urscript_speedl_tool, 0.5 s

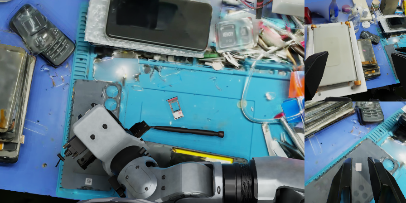R -81 829 58, -52 59 62, 76 0 65, 19. L -293 588 11, 29 58 76, 94 -2 -34, 82. Camera 860, 1 100 9, 100 -1 0

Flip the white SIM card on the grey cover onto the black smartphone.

speedl(in_tool([-0.001, 0.003, -0.002, -0.02, 0.00, 0.02]), a=5) # right
rq_move(195) # right
speedl(in_tool([0.000, 0.000, 0.000, 0.00, 0.00, 0.00]), a=5) # left
rq_move(0) # left
